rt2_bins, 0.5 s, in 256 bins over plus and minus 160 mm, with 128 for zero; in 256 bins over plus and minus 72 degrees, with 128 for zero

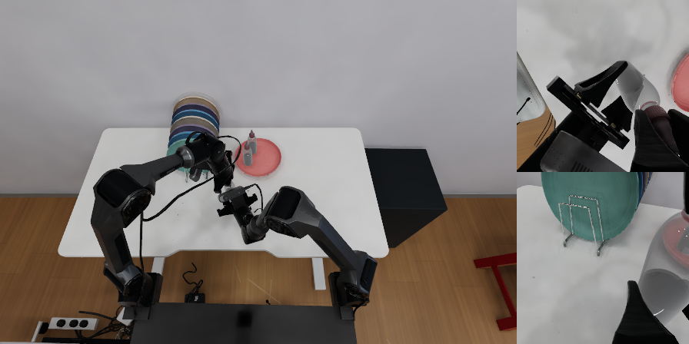R 318 58 100, 82 39 -42, 43 -90 1, 37. L 319 60 193, 9 -13 -99, 97 -21 11, 21. Camera -152 -47 1011, 53 1 -85, 0 -100 -1

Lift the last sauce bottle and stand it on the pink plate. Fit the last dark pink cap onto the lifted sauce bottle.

0 128 127 128 128 128 128 255 128 129 125 136 134 128 255
